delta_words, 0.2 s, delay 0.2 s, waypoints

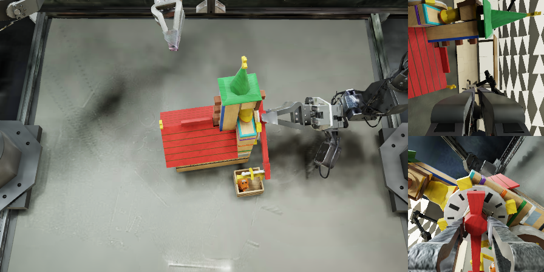R 122 712 336, -99 0 -15, -7 88 47, 26. L -53 584 418, 23 26 -94, -4 -96 -28, 2. Camera 839, 0 92 38, 100 0 0

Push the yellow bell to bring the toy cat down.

R left 1 tipaway 1 open 16 L right 0 cw 1 close 1
